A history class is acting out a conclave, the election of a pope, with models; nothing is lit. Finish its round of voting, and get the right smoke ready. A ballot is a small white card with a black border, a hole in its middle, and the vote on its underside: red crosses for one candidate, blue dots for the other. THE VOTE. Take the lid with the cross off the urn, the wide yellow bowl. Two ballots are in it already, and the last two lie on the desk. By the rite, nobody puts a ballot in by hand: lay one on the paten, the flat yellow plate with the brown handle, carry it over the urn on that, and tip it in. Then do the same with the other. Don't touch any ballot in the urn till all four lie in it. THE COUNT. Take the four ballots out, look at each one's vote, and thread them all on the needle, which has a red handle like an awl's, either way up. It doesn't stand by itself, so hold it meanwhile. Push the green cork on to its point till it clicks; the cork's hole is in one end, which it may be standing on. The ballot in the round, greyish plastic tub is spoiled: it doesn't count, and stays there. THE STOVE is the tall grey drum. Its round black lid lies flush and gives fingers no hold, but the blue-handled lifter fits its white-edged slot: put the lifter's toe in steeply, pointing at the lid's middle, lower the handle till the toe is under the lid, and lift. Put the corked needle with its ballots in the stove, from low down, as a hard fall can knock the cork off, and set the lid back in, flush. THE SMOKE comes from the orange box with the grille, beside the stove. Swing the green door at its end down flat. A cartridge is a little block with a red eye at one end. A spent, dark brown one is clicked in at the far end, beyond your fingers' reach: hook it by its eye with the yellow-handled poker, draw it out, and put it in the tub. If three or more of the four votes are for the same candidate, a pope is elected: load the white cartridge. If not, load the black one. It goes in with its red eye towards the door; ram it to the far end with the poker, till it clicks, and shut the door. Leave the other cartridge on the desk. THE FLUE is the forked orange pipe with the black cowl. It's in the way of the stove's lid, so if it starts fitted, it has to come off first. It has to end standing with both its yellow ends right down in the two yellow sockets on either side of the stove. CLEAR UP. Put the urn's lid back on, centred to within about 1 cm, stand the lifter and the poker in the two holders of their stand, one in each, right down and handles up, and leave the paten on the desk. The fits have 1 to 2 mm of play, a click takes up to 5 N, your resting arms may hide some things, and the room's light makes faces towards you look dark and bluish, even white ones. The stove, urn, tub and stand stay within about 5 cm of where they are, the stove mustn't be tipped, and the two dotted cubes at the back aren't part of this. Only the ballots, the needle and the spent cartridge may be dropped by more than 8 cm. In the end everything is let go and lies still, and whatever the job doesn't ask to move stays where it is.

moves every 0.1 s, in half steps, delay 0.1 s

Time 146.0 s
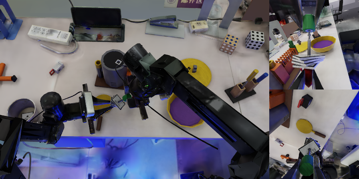C561 R501660334464592517524527407020 L491675335597504522521527406015

R492512500
R490516501
R487520501
R487520501
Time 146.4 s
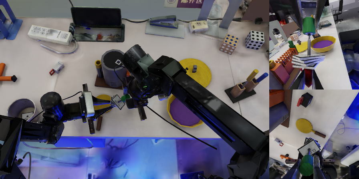C561 R499662334464592517524527407020 L491675335597504522521527406015

R487518501
R486518503
R487518501
R492514500
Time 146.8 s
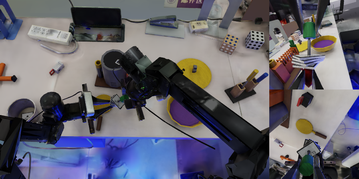C561 R498663334464592517524527407020 L490675336597504523521526406015

R494510500
R496506499
R496506499
R497506500
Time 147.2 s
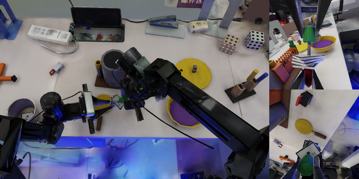C561 R498664334464592517524527407020 L491675335597504523521526406015

R497504500
R497504500
R497504500
R497502500
hold
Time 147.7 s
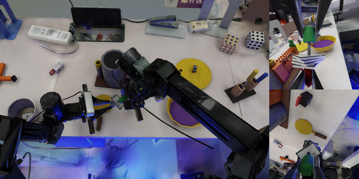C561 R498664335465592517523527406020 L490675335597504523521526406015

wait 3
R499502499500500500518
R499500499500500500518
R499500499500500500515
R507496502 L497504506
R508496503 L496504507
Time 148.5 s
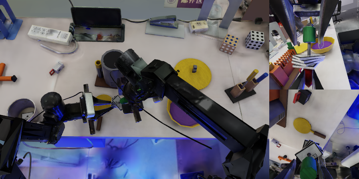C561 R496665334464592516524526406036 L491674334598503521519528406015

R507496504 L496504507
R506496503 L497504506
R514476497
R523458495
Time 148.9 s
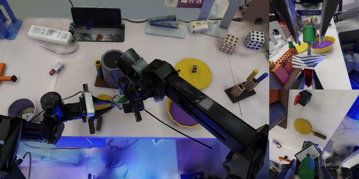C561 R497665334465592516524525406036 L491674335597504522520527406015

R537456492504496499500
R547468491506490494500
R562482493510482490500
R574492496513476485500
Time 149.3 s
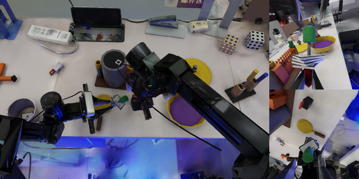C561 R506657333465592518528529408036 L491675335597504522520527406015

R561496500513478488500
R561496503513476488500
R568496501514472486500
R564496503513476488500
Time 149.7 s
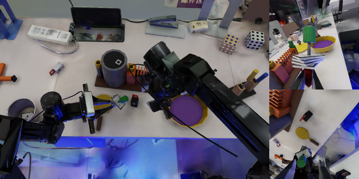C561 R519655333469593521542533416036 L491675335597504522520527406015

R564496503514476486500
R569500503514472486500
R562500504514476486500
R564500505514474486500
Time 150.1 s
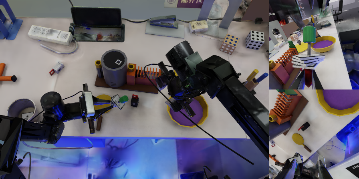C561 R532654334473593526555537425036 L491675335597504522520527406015

R568500507514472486500
R561500508513476488500
R558500508513474488500
R565504510514470486500
